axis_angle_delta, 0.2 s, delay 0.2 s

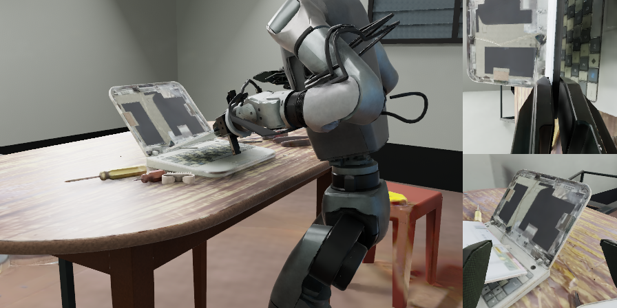R 232 -238 176, 68 73 -5, 73 -68 -1, 81. L 179 77 92, 80 -49 -35, -38 2 -92, 5. Camera -323 907 253, 48 -85 -21, -87 -49 0

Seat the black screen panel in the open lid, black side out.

right position: 0.0 0.0 0.0; gripper: 8.2
left position: 0.1 -0.1 0.3; rotation: -0.88 -0.47 -0.03 0.9; gripper: 0.0
